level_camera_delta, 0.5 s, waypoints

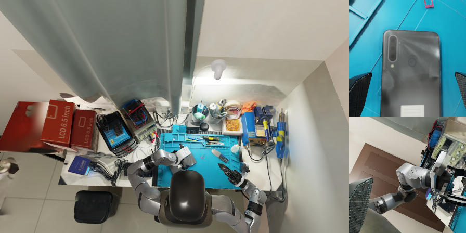R 224 899 155, -79 -25 56, 1 91 42, 81. L 58 1048 224, 54 83 16, 47 -13 -87, 81. Camera 1096, 0 90 43, 100 0 0

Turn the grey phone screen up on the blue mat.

R500500500500500500501 L480505493500502497501
